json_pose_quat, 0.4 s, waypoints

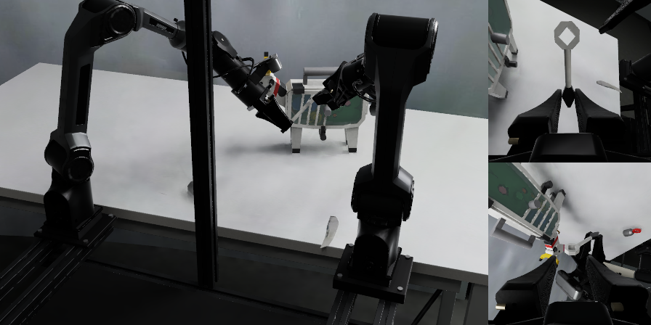R 299 -145 215, 37 73 -57, -92 24 -30, 44. L 287 -62 141, -1 -77 -64, -93 -22 28, 19. Camera -943 -322 740, 84 24 -49, 27 -96 0
{"right": {"position": [0.299, -0.145, 0.215], "rotation": [0.432, -0.595, 0.658, 0.163], "gripper": 0.044}, "left": {"position": [0.287, -0.062, 0.141], "rotation": [0.351, 0.745, -0.517, 0.236], "gripper": 0.019}}

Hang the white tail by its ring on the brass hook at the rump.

{"right": {"position": [0.311, -0.122, 0.193], "rotation": [0.433, -0.595, 0.658, 0.158], "gripper": 0.043}, "left": {"gripper": 0.000}}
